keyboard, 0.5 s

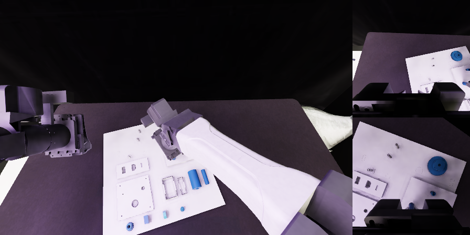R -23 513 203, -22 93 28, 80 1 60, 13. L -284 399 183, -4 82 57, 100 1 6, 33. Camera 565, -2 81 58, 100 3 0

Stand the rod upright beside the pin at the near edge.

R> d32 r24 s57 k1 q2 l1 x13 L> x1
